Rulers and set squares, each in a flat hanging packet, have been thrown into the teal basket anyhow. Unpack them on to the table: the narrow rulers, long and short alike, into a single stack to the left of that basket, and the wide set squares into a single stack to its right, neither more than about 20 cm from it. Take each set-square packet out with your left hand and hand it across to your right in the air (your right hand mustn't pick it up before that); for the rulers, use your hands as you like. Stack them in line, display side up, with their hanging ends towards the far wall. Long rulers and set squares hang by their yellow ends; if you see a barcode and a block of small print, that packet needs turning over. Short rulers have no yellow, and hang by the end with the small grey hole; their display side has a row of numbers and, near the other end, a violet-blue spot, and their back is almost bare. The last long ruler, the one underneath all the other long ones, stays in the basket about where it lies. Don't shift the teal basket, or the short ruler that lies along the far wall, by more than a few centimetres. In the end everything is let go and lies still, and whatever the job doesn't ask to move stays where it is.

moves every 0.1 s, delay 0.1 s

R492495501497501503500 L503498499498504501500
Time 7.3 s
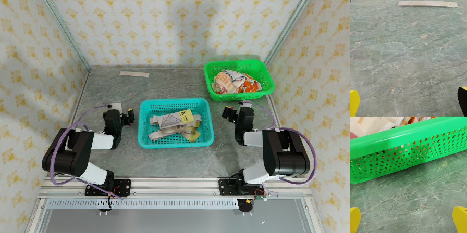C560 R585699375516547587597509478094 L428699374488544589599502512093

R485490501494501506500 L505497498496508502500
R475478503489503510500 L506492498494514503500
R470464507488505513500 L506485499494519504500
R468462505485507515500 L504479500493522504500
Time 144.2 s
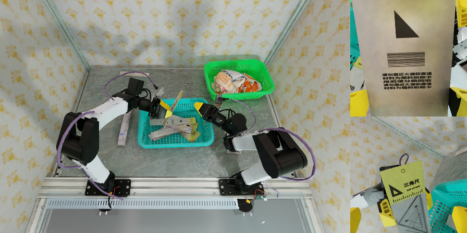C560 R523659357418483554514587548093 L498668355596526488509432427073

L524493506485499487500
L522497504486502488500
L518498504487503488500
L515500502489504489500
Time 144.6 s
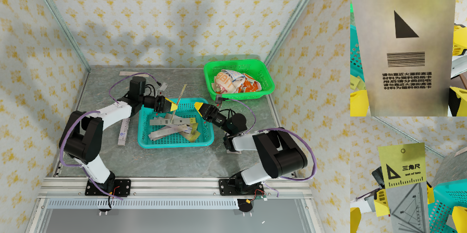C560 R523659357418483554514587548093 L504663358598515490505422437073

L512501498490504491500
L511502496493505492500
L509501495493506492500
L507503495493506491500
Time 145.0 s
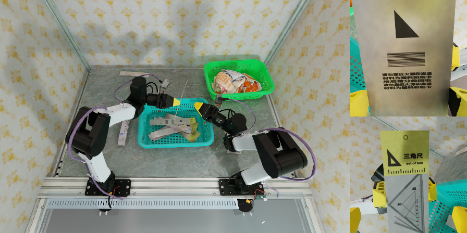C560 R523659357418483554514587548093 L507661361599505489499416445073

L506504494493507492500
L504505492496506494500
L503505490499505496500
L502506490501504497500
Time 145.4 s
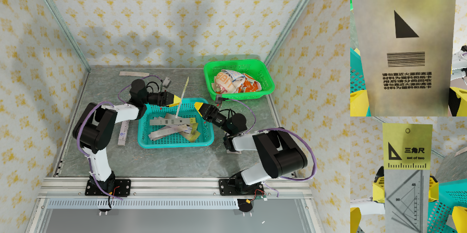C560 R523659357418483554514587548093 L508659362599498487491413452073

L502510491501503499500
L502513492501503499500
L503515493
L502514494
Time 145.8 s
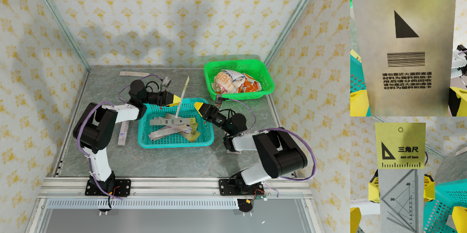C560 R523659357418483554514587548093 L509658361599496485489413451073

L501510496
L500503498
hold
hold
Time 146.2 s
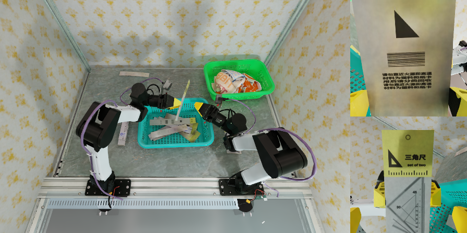C560 R523659357418483554514587548093 L509661359598496483488413452073

hold
hold
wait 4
R489497507
R480495512
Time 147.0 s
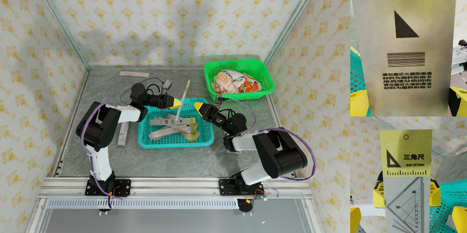C560 R523659357417483554513586548093 L509661359598496483488414451073

R475496516
R483508515496502499500
R487518516493503497500
R488519515493503497500
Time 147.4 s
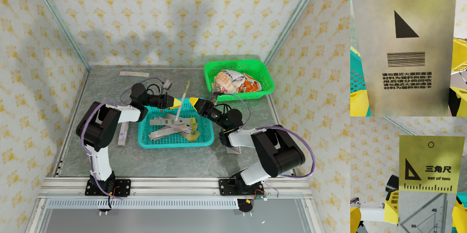C560 R517653360417477550509584553093 L509661359598496483488414451073

R486516515495503497500
R487516514495503497500
R491517512495503496500
R493518511495503496500
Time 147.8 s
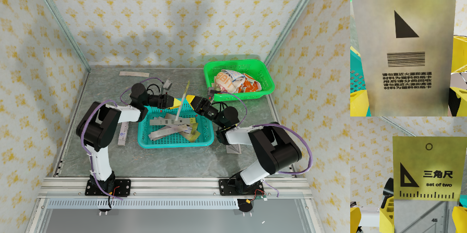C560 R514652362417477551509585552093 L509661359598496483488414451073

R492517511496502496500
R490518511496502496500
R491518510496502496500
R492518509496502496500
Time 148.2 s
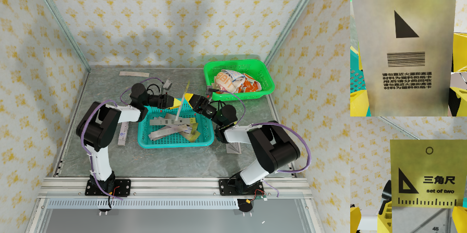C560 R512652364417478551509585552093 L509661359598496483488414451073

R493518508496502496500
R492517508496502496500
R493517507496501496500
R493517506497501496500
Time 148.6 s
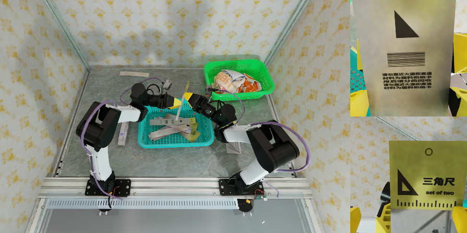C560 R512652365418478552510585551093 L509661360599496484488413451073

R493517505497501496500
R493517505497501496500
R494515503497500496500 L500499498
R495513501497499497500 L501498497
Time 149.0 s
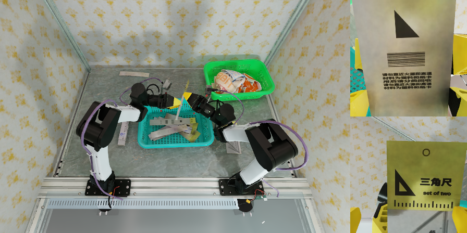C560 R511653366419479554512585551093 L509662360599496485489413452073

R496510500497499498500 L501497496
R496507499498498499500 L501497496
R498504498 L501497497
R504498500 L498497502
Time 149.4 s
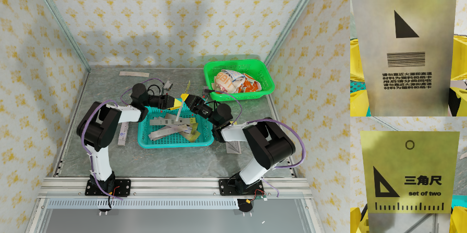C560 R509657366417483554514587548093 L510662358598496482488413453073

R505494500 L497497505
R504494500 L497497505
R504494500 L497497505
R504494500 L497497504
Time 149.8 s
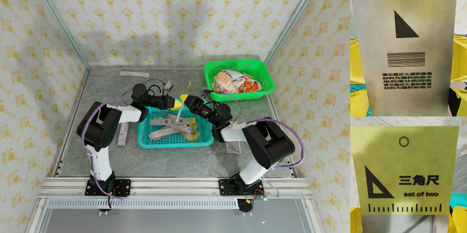C560 R509658366417484553513587547093 L510662358598496481488413453073

R504494500 L498497503
R503494499 L499497502
R502495499 L499497502
R501497499 L499498502
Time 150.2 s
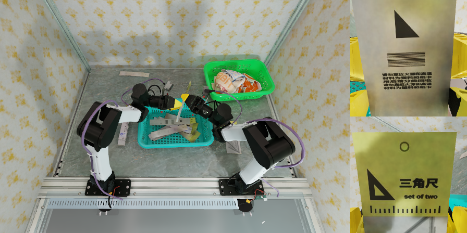C560 R510657366417483553513587548093 L510662358598496481487413452073

R501498499 L499498502
L499498502
L499498502
hold
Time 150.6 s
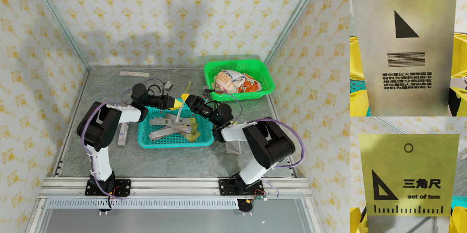C560 R510656366417482553513586549093 L510662358598496481487413452073

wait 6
R502501499
R505501498
R504501498
R502500498
hold
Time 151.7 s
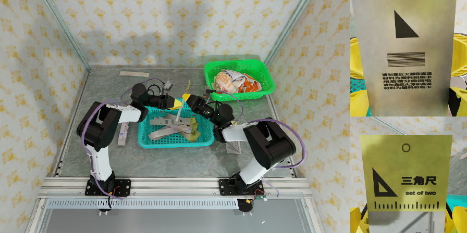C560 R511657366418482554513586549093 L510662358598496482488413452073

hold
R500500499500500500475
R500500499500500500475
R500500499500500500486
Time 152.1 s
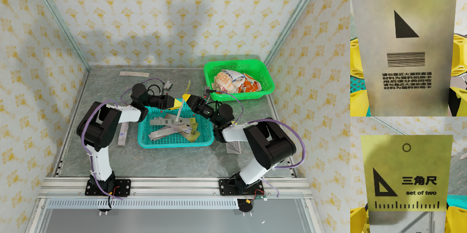C560 R511657366417482554513586549078 L510662358598496482488413452073

R500499499500500500495
R500499499500500500495
R500500499500500500495
R500500499500500500505
hold
L500499500500500500519
L500499500500500500519
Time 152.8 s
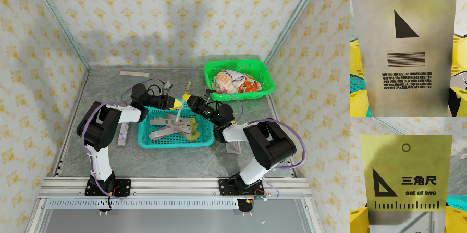C560 R511657366418482554513586548073 L510661358598496482487413451076

L500500500499500500513
hold
hold
hold
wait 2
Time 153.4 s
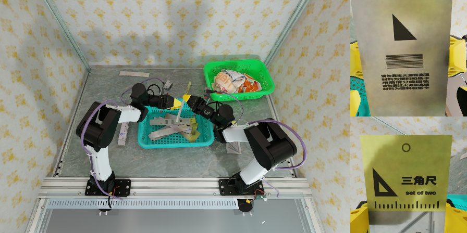C560 R511657365418482554513586549073 L509661358598496482487414451092

R504500500499500497500 L495502501
R508501498497501494500 L490502502
R513503496494502487500 L479503503
R517508494491503481500 L471505503
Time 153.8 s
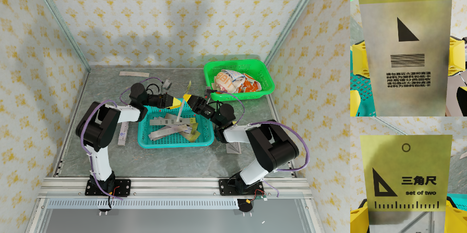C560 R512655365417484554514587548073 L508660360599495484488414451092

R518519494487503476500 L468507501493501502500
R516530495483503472500 L469510497486502504500
R514537497481503470500 L474511497479502505500
R513535496481503470500 L478509498475502506500
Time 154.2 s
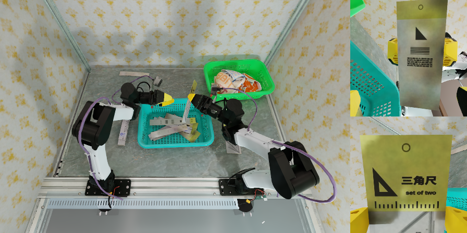C560 R518653362418501557530586542073 L498659364599495489490411455092

R516534494482503470500 L479506501474501506500
R519534493482504470500 L480505503472500507500
R522533492482504470500 L479506505469500508500
R523532490483505469500 L479508507468500508500
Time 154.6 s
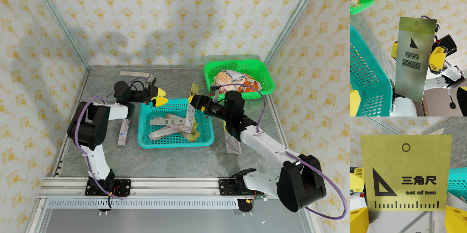C560 R520658360422528556551581530073 L491659367600496493494404473092

R525530488484505469500 L478508510467500507500
R526528486484504470500 L478507512468500506500
R527527484485504470500 L477505512469500506500
R526527482485503470500 L476504511469501505500
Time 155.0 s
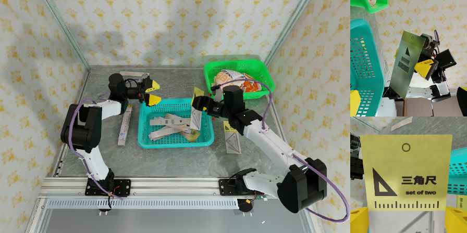C560 R526663359435553555570569516073 L484659374600501500501400499092

R526529481484502469500 L475503508469501504500
R527530481483502469500 L475506504468501503500
R528530482482502469500 L476509501466501503500
R529530481482502469500 L477512500465502502500
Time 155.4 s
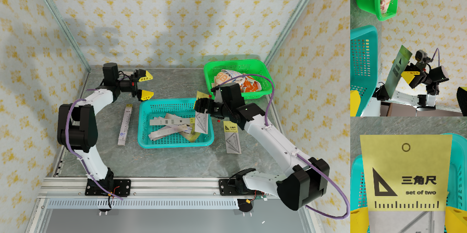C560 R532666356452572550585552507073 L475655382600507506506402519092

R523524484486501476500 L485519495468503500500
R523522483486501475500 L484522494468502499500
R524520483486501475500 L485518493469502498500
R520516486488500478500 L489514490475501497500
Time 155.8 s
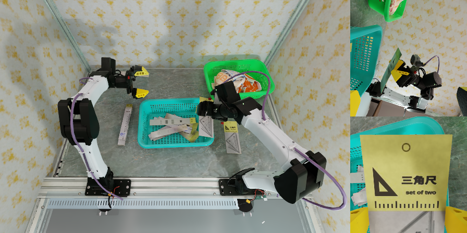C560 R537671353468585542594535499073 L470656386599512505509407536092

R521515485488501479500 L496511487480502496500
R521514485488501480500 L500510485484502496500
R519513486489500481500 L502508490488502496500
R519513486489500482500 L502508494490501496500
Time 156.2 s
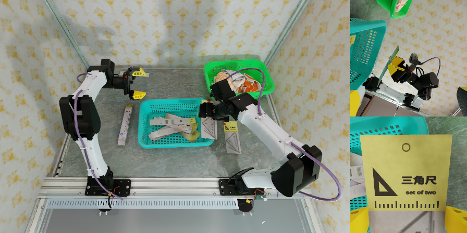C560 R540673351481591536598522496073 L467657384599514504510411545092

R519512485489500482500 L502508496490501495500
R518511486489500482500 L502507496491501495500
R518510486490500483500 L502505496492501495500
R516509487491500486500 L502500496494501496500
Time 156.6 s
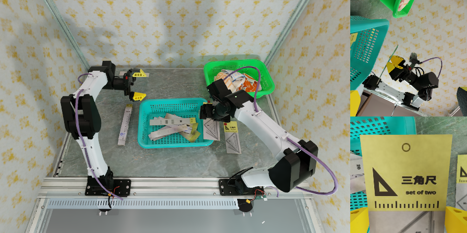C560 R543675350491595531599511494073 L467660384599513503510414550092

R514508488492500488500 L501496496497501497500
R511506490493500490500 L501496498
R509505491493500491500 L500497500
R509505491494500492500 L500497501
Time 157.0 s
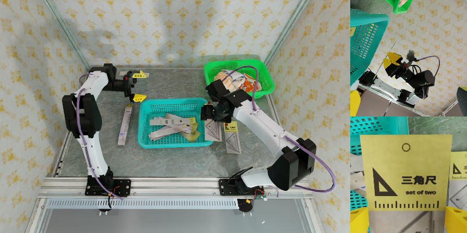C560 R544676349496595529600506494073 L467660383599510502508416554092

R509505491494500493500 L500497501
R508505491494500494500
R506504492495500495500
R504502495497499497500
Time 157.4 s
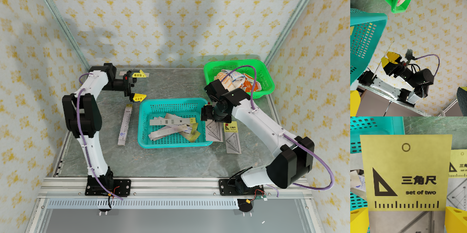C560 R546676348500596527600502493073 L467659383600510502507415553092

R502501496
R501500498
hold
hold
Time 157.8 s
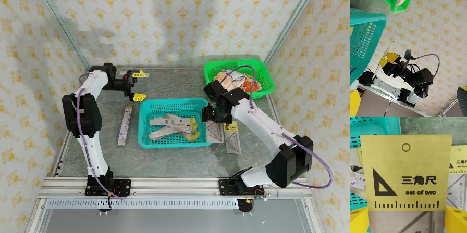C560 R546677347502597524600499494073 L467659383600510502507415553092

hold
R515501501
R529503502
R531504501
R535507498
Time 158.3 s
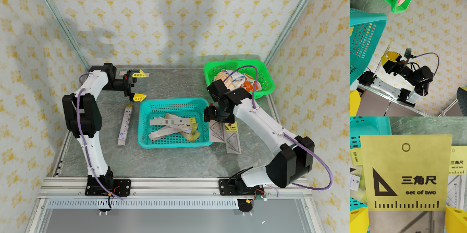C560 R552677348504597524600498492073 L467659383600510502507415553092

R533510498501497502500
R536514499502497503500
R532521502503497503500
R526527503504495504500
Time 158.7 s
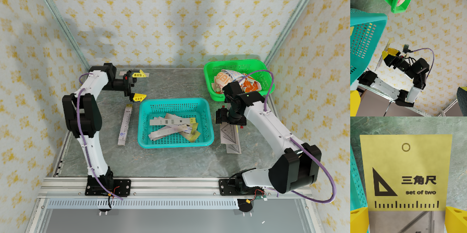C560 R565681346507598521599496490073 L467659383600510502507415553092

R521531504504495504500
R518535506505495504500
R514536508507496504500
R510533509507496504500
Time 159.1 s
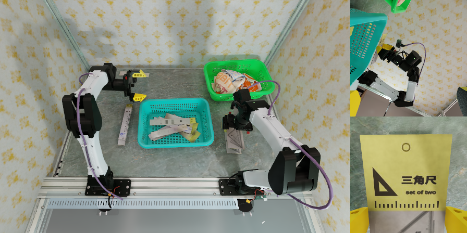C560 R574692344506598518599495491073 L467659383600510502507415553092

R506529510508496504500
R503525512508497504500
R502524511507497504500
R500522510505498504500
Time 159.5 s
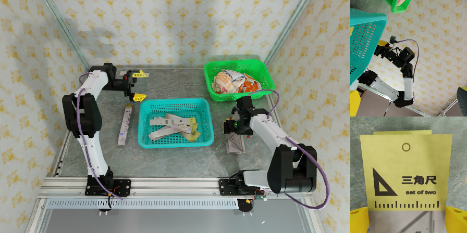C560 R577702343505598521600496493073 L467659383600510502507415553092

R499519509504498503500
R498517507504499503500
R498513505504499503500
R498513504503499503500
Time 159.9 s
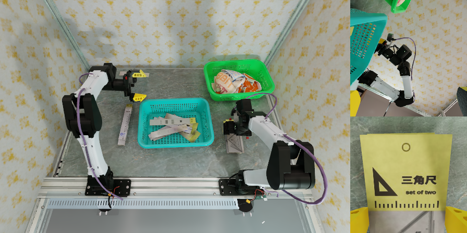C560 R578706345505597523600496494073 L467659383600510502507415553092

R498513504502499503500
R498514503502500503500
R498514502502500504500
R498513502502500504500
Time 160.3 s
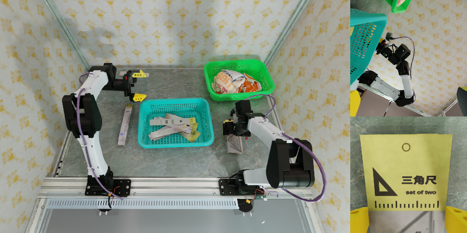C560 R578708345505597524600496494073 L467659383600510502507415553092

R498510502502500503500
R498508502501500503500
R498507501501500503500
R498507501501499503500
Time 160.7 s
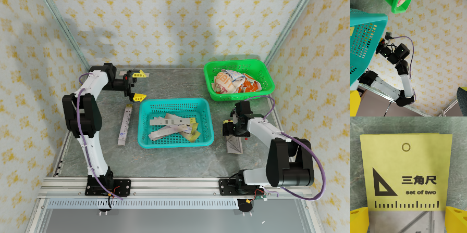C560 R578710345505597524600497494073 L467659383599510502508415553092

R498506501501499503500
R498506501501499503500
R498505500501500503500
R498503500
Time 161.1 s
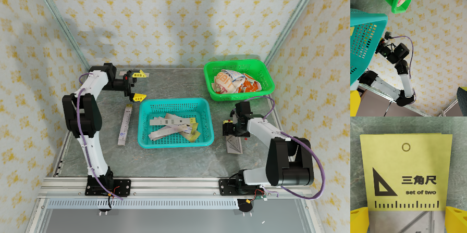C560 R578711345504597524600498494073 L467659383599510502508415553092

hold
hold
hold
hold
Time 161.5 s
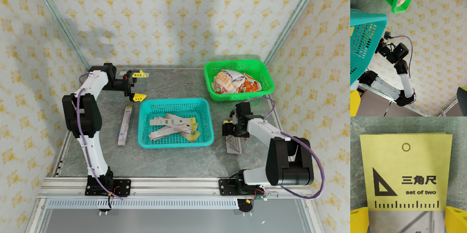C560 R577711346502597525600500494073 L467659383599510502508415553092

hold
hold
R501500499500500500520
R501500499500500500520
R501500500500500500513
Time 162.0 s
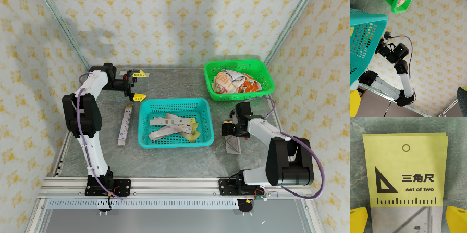C560 R577711346502597525600500494086 L467659383599510502508415553092

hold
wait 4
R499486500500496500500
R499473501500493500500
R496458501501486500500
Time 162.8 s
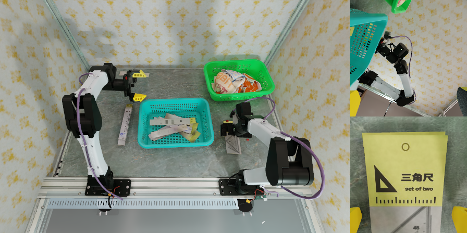C560 R577711345501597525600500495092 L467659383599510502508415553092

R494446503502480501500
R488446500501475501500
R484452496499473501500
R477458493497471501500
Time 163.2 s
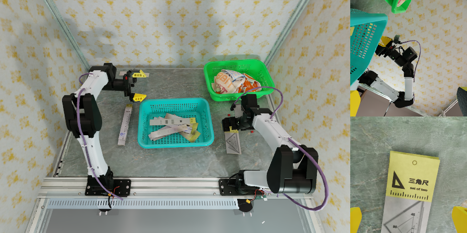C560 R576696349496595530599500513092 L467659383599510502508415553092

R472460493496471501500
R465461495497470501500
R461463496497470501500
R458470495496471500500
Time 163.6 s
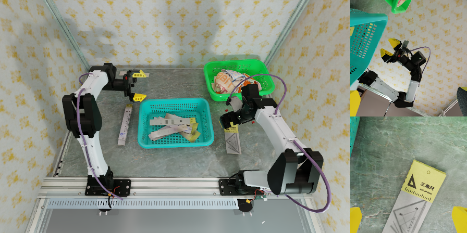C560 R569683351488595529592499539092 L467659383599510502508415553092

R456475495495471500500
R455480495495473499500
R455483496496474499500
R466488494496481499500
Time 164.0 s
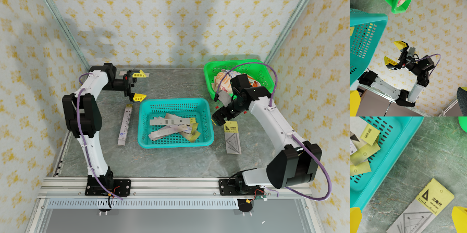C560 R555675353481595525577499564092 L467659383599510502508415553092

R466491494497481499500
R463493495497481499500
R465494496497483499500
R461495498498482499500
